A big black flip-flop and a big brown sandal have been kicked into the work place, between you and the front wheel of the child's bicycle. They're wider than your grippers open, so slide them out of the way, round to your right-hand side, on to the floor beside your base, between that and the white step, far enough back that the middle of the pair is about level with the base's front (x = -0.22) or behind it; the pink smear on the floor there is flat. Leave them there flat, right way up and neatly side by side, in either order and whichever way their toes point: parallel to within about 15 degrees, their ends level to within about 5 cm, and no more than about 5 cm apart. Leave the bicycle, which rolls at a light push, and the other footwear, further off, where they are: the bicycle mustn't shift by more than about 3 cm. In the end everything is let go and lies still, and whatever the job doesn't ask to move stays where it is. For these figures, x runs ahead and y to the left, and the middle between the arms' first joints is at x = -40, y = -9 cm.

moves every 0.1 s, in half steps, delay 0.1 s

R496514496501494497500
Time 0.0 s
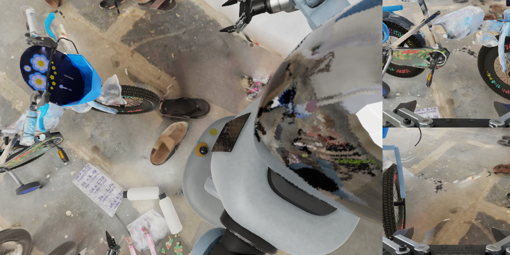C579 R527683388418556508510499600104e641647308 L423686194448557564578500563104e551650145

R490528489504490496500
R484548481507482492500
R479562477508478489500
R486542485504484491500
R486544485504484491500
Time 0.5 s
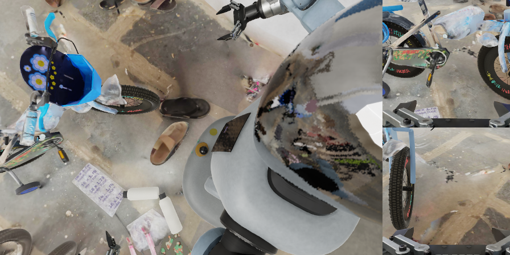C579 R524694384421561501496493600104e641645314 L423686194448557564578500563104e551650145

R481556480508478489500
R482556478506480490500
R482556482507480492500
R479562479508478489500
R481554480506482490500
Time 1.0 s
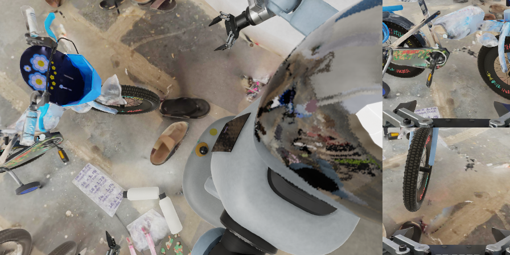C579 R520707380427568492478488597104e640644322 L423686194448557564578500563104e551650145

R481554480508480489500
R480562479510476488500
R481554480507480492500
R481554480506480490500
R481562480510478488500
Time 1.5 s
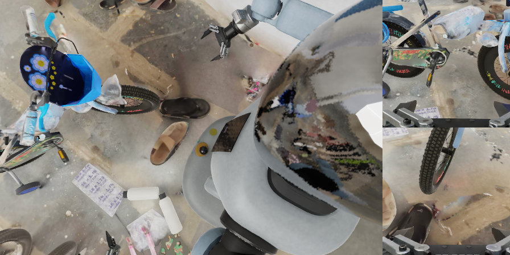C579 R515722374437576484457484589104e634644334 L423686194448557564578500563104e551650145

R480552483509480491500
R481556480506480490500
R479560479508478489500
R480552483506480490500
R481554480506480490500
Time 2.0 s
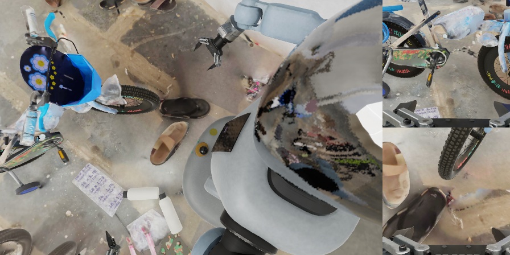C579 R510737369448583479440482578104e626647344 L423686194448557564578500563104e551650145

R479562481510476488500
R482554478506480490500
R481552480506480490500
R479560479510478488500
R480554479506480490500
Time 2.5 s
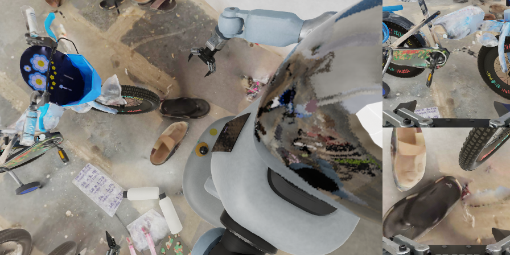C579 R506750365460589477425483564104e616652350 L423686194448557564578500563104e551650145

R480554479506480490500
R479562481510478488500
R479554477506480490500
R480554479506480490500
R482560482508478489500
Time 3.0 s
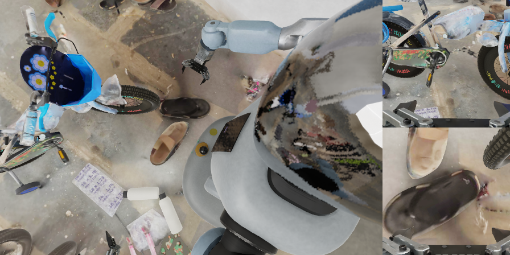C579 R501766360474594478412486546104e601660351 L423686194448557564578500563104e551650145

R481554476506480490500
R483556479505480488500
R479562481507478487500
R481554480508482489500
R487548482506484490500
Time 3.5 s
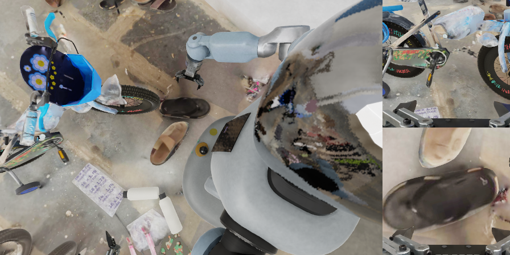C579 R496780354487597481404492528104e586667349 L423686194448557564578500563104e551650145

R488544486506484490500
R487540488505486493500
R490532489504488494500
R496522496503492496500
R495516494503494496500
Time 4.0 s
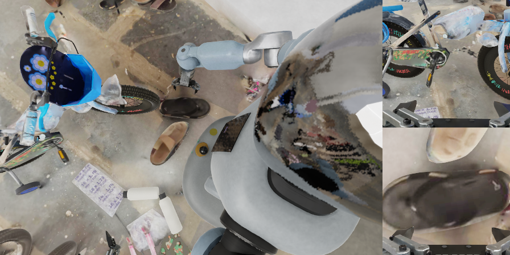C579 R493789351494599484401497516104e576671347 L423686194448557564578500563104e551650145

R496516496503494496500
R492514493501494497500
R496514497501496497500
R497512499503496496500
R496512496
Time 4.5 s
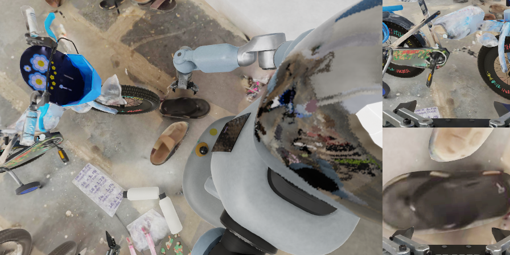C579 R493792350498599486401500512104e572672346 L423686194448557564578500563104e551650145

R495510494502496499500
R498508496
R497504499
hold
hold
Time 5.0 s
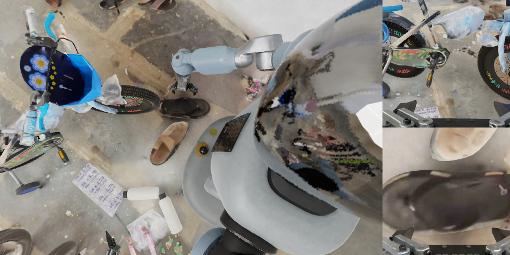C579 R492794350499599487401500510104e570672345 L423686194448557564578500563104e551650145

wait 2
R495506480502498499500
R492512462504498500500
R489520438506498499500
R492526430506498499500
R489526429506498499500
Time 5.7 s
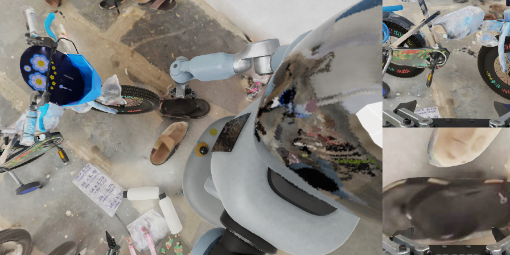C579 R490797340499600492400500509104e568675340 L423686194448557564578500563104e551650145

R493532436506500499500
R491538437506500499500
R497542436508500498500
R500530455
R504540467505500497500
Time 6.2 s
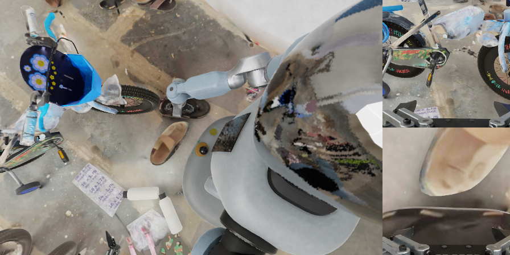C579 R487805325499600497400499508104e562679330 L423686194448557564578500563104e551650145

R501556475510500497500
R498564461508498498500
R504566480505500497500
R511568504507500496500e434494471
R513552513504500496500e442492482
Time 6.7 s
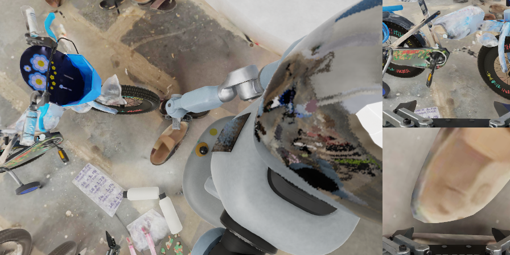C579 R485820319499600504400499508104e551681320 L423686194448557564578500563104e551650145

R513538516
R506528513
R508524507
R506518508502504499500
R508512512502506499500
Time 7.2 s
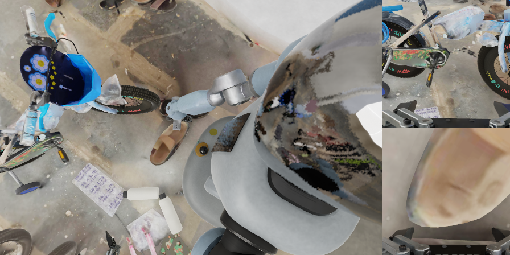C579 R486827321500600505400500508104e541679316 L423686194448557564578500563104e551650145

R506506517499508498500
R504502521497510499500
R503498528498514501500
R505498529500516500500
R510498538500520500500
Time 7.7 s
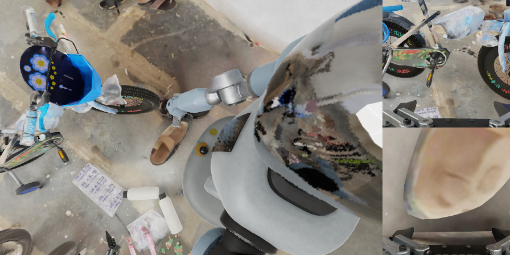C579 R486828325500600503401500517104e538678316 L423686194448557564578500563104e551650145

R513498543497522499500
R519500560497526499500
R520500562498530501500
R525500568500534500500
R530500570499536498500e503492532
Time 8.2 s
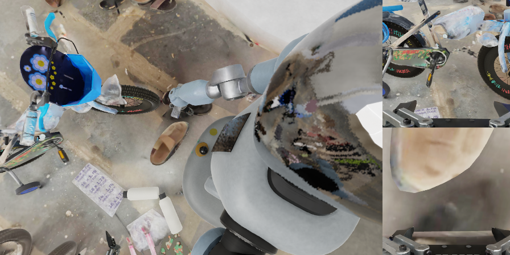C579 R490827337500600501408500540104e539677321 L423686194448557564578500563104e551650145

R535500570499536498500
R542500580502532499500
R549500572500534500500
R551502566500534500500
R535502538500520500500
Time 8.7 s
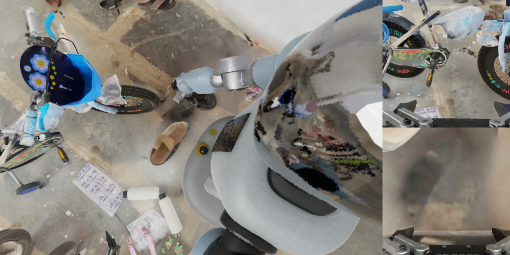C579 R498827354499600500425500566104e542676328 L423686194448557564578500563104e551650145

R538502537499520498500
R548502543499526498500
R550502546501522497500
R558502545501522497500
R557500538500524500500
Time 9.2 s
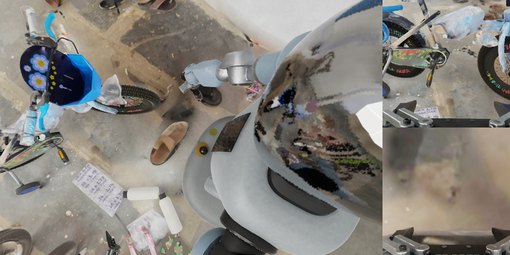C579 R506827363499600499438500579104e548676333 L423686194448557564578500563104e551650145

R562500543502522499500
R566502538501520497500
R561502532499520498500
R563500536499520498500
R575502534501520497500
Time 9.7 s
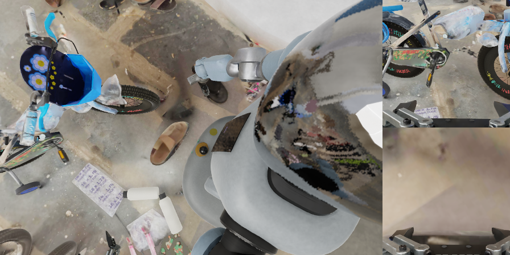C579 R521827373500600500454500589104e558676336 L423686194448557564578500563104e551650145

R575500529501518497500
R569500526501516497500
R571500525501514497500
R571500521501514497500
R573502521501512497500
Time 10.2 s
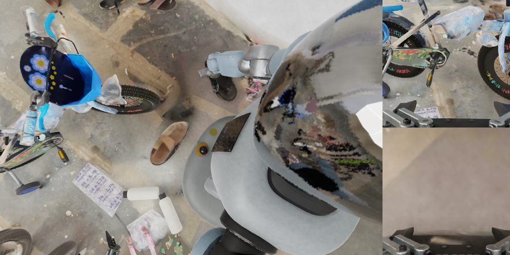C579 R538827379501600501466500594104e568676338 L423686194448557564578500563104e551650145

R574500519501512497500
R577500515501512497500
R579500514500510496500
R576500513500510496500
R575500512500510496500
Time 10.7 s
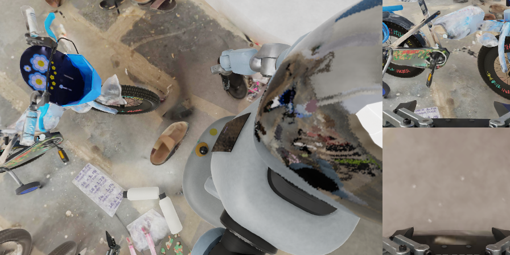C579 R553827383503600501474500597104e577675339 L423686194448557564578500563104e551650145

R578500508500508496500
R577500506501506497500
R572498504501506497500
R563498504501506497500
R547498505
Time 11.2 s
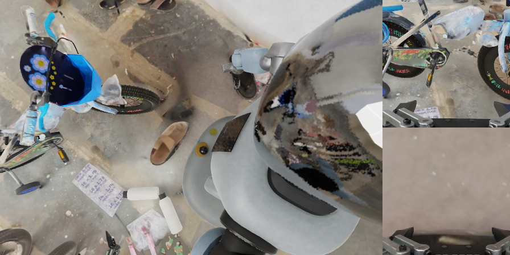C579 R571827384505600501481500598104e585674339 L423686194448557564578500563104e551650145

R529500504
R528498502501502497500
R530498501
R532498502
R524498504501502497500
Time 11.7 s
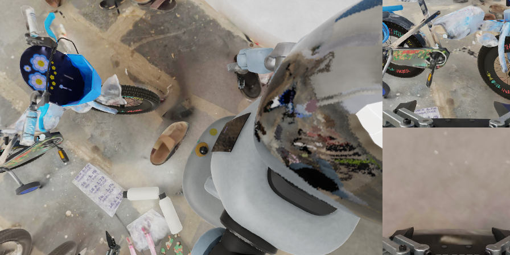C579 R576827384506600501481500598104e588673339 L423686194448557564578500563104e551650145

R523498502
R521498501
R523500502
R521500503499502498500
R523498502
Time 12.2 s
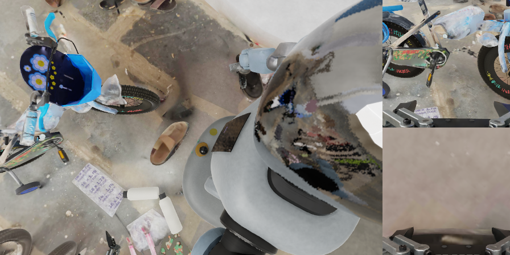C579 R579827384506600501482500598104e589673339 L423686194448557564578500563104e551650145

R517498503
R512498501
R507498501
R507498501
R507500501
R507500501
R507498501
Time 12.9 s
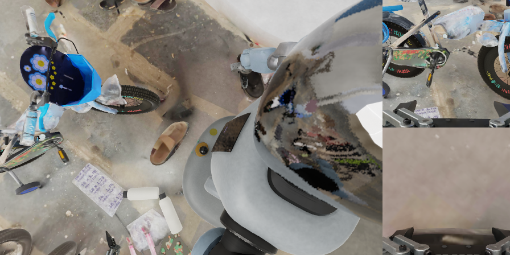C579 R581827385507600501482500598104e590673339 L423686194448557564578500563104e551650145

R503498501
hold
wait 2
R487492497 L504516509496506500500
R475484495 L509532518491510500500
R465462493 L514550529488514499500
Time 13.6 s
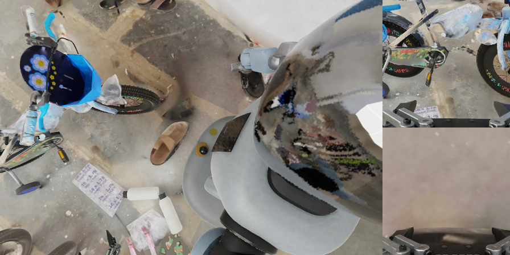C579 R580825384508600501483500599104e594672339 L423688196450559564580502560104e550649144

R462444490500496504500 L516560537486518498500
R464444491501494506500 L515554535487518497500e478484478
R457448481502492508500 L514554533488518499500
R451446473500490509500 L516562532486518498500
R450444471500490509500 L519566538485518496500
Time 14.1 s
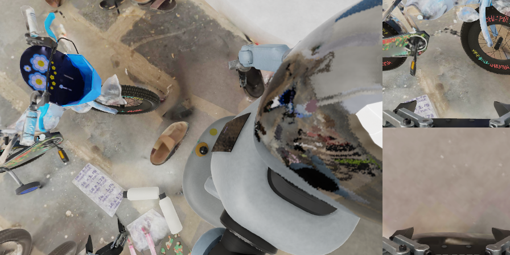C579 R573812381505600502479499598104e608666338 L427703204461567563588508546104e545647140

R464462482501492506500 L511538526491512500500
R461470475499492507500 L513540527491512500500
R453468468499492507500 L513554530487516500500
R442462464500490509500 L518562540486520498500
R459474476501492506500 L511538526490512498500
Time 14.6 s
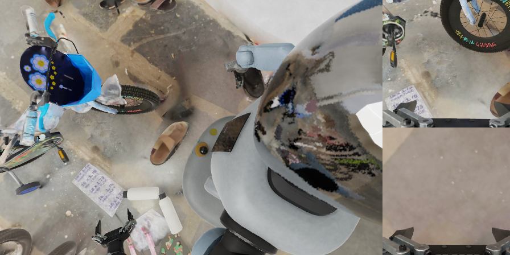C579 R563803375499600502473498596104e615662337 L431716211470575559594513532104e537646138

R459478476501494506500 L511540526490514498500
R451478469501492506500 L513552530487518500500
R437474460500490509500 L517562538486520498500
R456484471501494506500e504508480 L511540526491512500500
R457488468500494504500e500514478 L511540526491512500500
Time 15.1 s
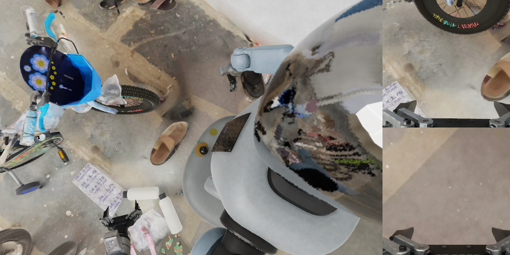C579 R552798368494600503467495594104e617661336 L434727219478580555597514518104e527647136

R448486459499492507500 L513554531487516500500
R433482455500490509500 L517562538486520498500
R455490469500494504500 L511540526490512498500
R453492470499494507500 L510540524490512498500
R445490465502492508500 L511552530487516500500
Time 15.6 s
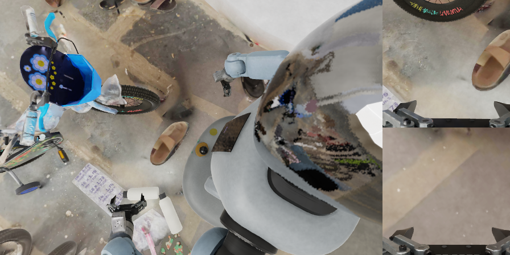C579 R542795361491600502462494592104e616664332 L437739225485586549599515504104e518650138

R432490454500490509500e485522474 L516562537484520499500
R450492467498492505500e487520475 L511540526491512500500
R453492472499494507500 L511538526491512500500
R443492471502494508500 L513554530487516500500
R430492454500490509500 L518562540485520496500
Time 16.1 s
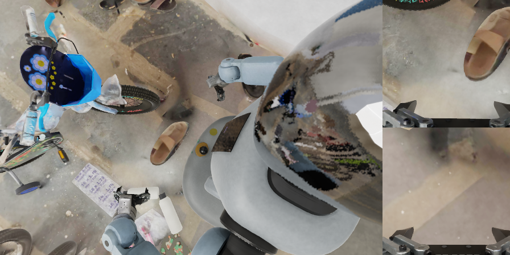C579 R532794353486599502457492590104e614667328 L439751231490591541598515490104e509655142

R451494469501494506500 L511540526490512498500
R453496472501494506500e483520475 L509538527491512500500
R444498463501492506500e478524469 L513554530487516500500
R432496454497492508500 L520562539485520496500
R455496473498494505500 L511540526490512498500
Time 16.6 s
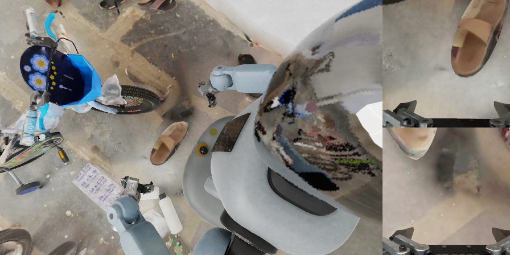C579 R517793343480598501451489586104e608672323 L444765240497596529595511472104e500663153

R460496473500494504500 L508540525490512498500e487530542
R452498466501492506500e479520470 L512554528487516500500e486536556
R436498454500490509500e470524463 L519562542486518498500
R458498470498496505500 L512540523490512498500
R470498481499496503500 L509538522490512498500
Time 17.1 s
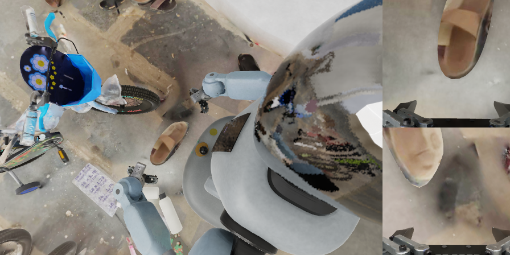C579 R506793335476597500446487583104e603676318 L446776248501598520591508460104e495670165

R471500483502496504500 L509546522488514499500
R469500478e484512477 L516546532490514498500
R475500481499496503500e486510476 L510538520490512498500
R483498488 L505526511493508499500
R491498500 L504520509496506500500e504514530
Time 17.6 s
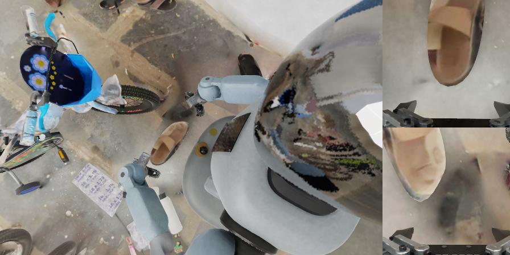C579 R501793332474597499444486582104e600678315 L448786253503599512586503450104e491674175

R495498498 L506520508496506500500e507514528
R495498498 L508518512495504498500
R495498498 L503514505495504498500
R495498498e497504486 L501510506
R496498500e498504483 L502510504497502499500
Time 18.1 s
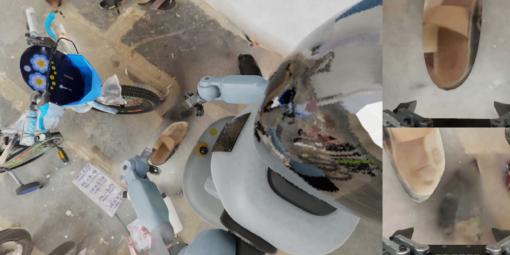C579 R500793332474597500444485581104e600678315 L449790255504600508584501446104e491676181

L504512504497504499500
L504510507
L503508505498504501500
L501504502
hold
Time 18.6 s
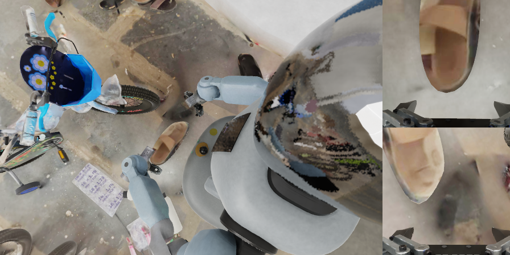C579 R500793332474597500444485582104e599679313 L450792256504600506583500444104e490677183

hold
hold
hold
hold
L492516493498498501464
L486532485496498502464
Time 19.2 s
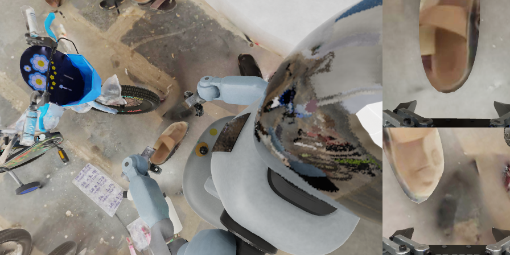C579 R500793332474597499444485582104e599679313 L449793256504600506583501444096e490677184

L486552480495498503473
L486566480495500503491
L491562482494500501500
L496564487494498501500
L499570498495498503500
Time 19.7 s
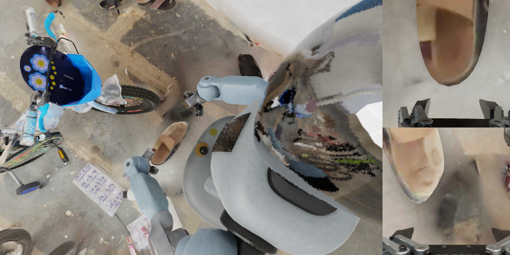C579 R500793332474597499444485582104e599679313 L446807252501600503583501445069e489679193

L505562497494498501500
L506552495
L503546496
L504538498
L504528498
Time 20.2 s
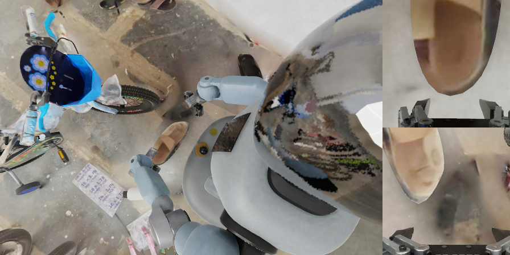C579 R500793332474597499444485582104e599679313 L447819253500600501584500445069e489680205

L501522497
L501522497
L508514503
L514508506
L523502520
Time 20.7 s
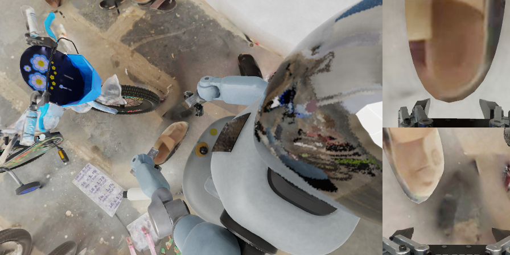C579 R500793332474597499444485582104e599679313 L448824254500600500584500445069e488680212

L533500526498498501500
L548498543
L564498555501498497500e517506507
L547498539e506502504
L535498534502500499500
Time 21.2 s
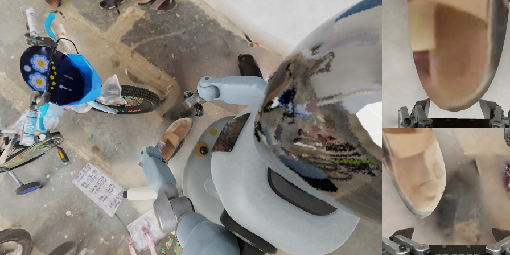C579 R500793332474597499444485582104e599679313 L457824262500600499585499447069e492681214

L544498543502494499500
L548498547504496498500
L550498551507494496500
L551500548505492497500
L549500545504494496500
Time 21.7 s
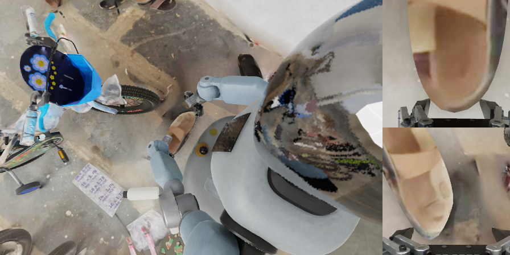C579 R500793332474597499444485582104e599679313 L467824272500600501587500451069e496682218

L547500550506492495500e510500515
L547500548509490496500e512500514
L541500542507494496500
L545498545509492496500
L537500542509490496500
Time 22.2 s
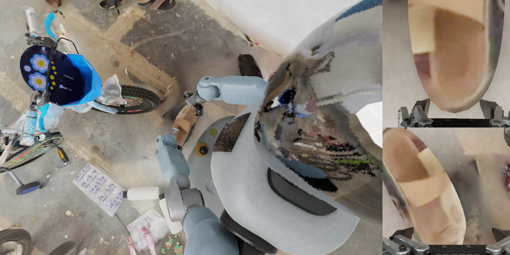C579 R500793332474597499444485582104e599679313 L478823284503600508590501457069e499682221

L536500536509490496500
L526498530505496497500
L523498524505496497500
L518500522504496498500
L516500519504496498500
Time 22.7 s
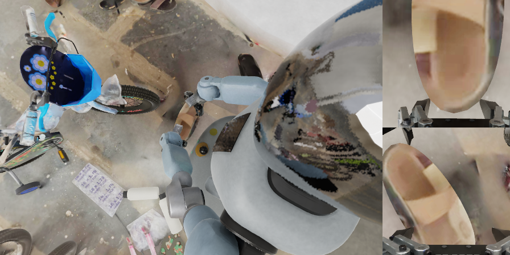C579 R500793332474597499444485582104e599679313 L485824291506599515594499465069e499682223

L506498513503500501500
L508498512
L511498513504498498500
L512498514504498498500
L510498515
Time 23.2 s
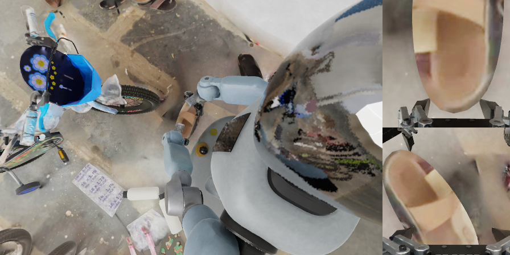C579 R500793332474597499444485582104e599679313 L486824293506598516594500466070e498681224

L509498513504498498500
L504500509
L502500504
hold
hold
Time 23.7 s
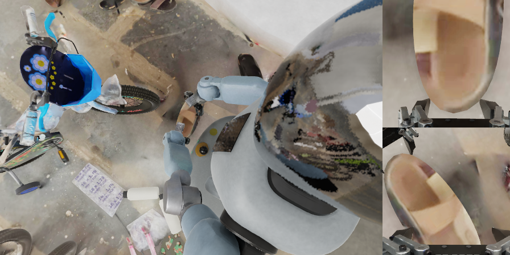C579 R500793332474597499444485582104e599679313 L487824294506598518594500467069e497681224

hold
hold
L497490490500500500535
L494482479500500500535
L493460472502500499526
L496438479504500498509
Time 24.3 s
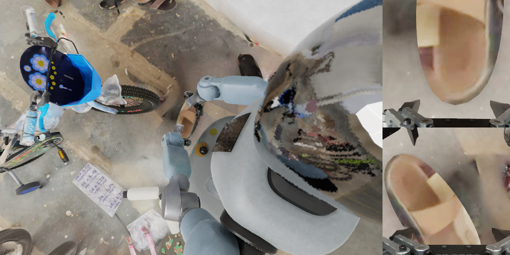C579 R500793332474597499444485582104e599679313 L486820290506598517595500468102e494681215

L496438493
R493508495499504498500 L495438494506500499500
R486514489496508497500 L489436483506498499500
R480516487495508498500 L484432472506498499500
R488510495 L494456487506500499500
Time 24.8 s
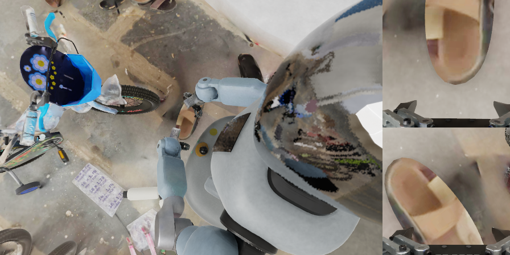C579 R499794330475597498447487584104e596680311 L483806285506598520595500468103e490680198

R482518491496510496500 L491462482505498497500
R470528481492516493500 L485456465505498497500
R461530475489516492500 L471450452506498499500
R479520488493510495500 L485466474
R478524487492512493500 L486474471504498498500
